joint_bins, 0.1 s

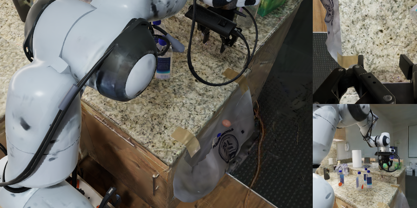R joints 3 21 -1 -94 2 116 1, 666 33 193, 2 2 -100, -2 100 2, 60. Camera -9 -287 882, 45 37 -81, 64 -77 0

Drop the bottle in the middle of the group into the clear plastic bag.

134 124 131 124 127 128 137 174
